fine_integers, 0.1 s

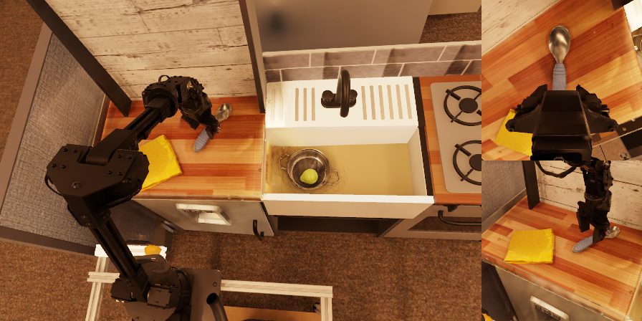R 339 -35 43, 0 -2 -100, -48 -88 2, 40. Camera 8 -249 700, 36 18 -92, 8 -98 -16
33927,-3454,4262,30241,-7785,31,3996

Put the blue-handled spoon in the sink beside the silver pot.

33723,-3490,2486,30266,-7726,23,3958
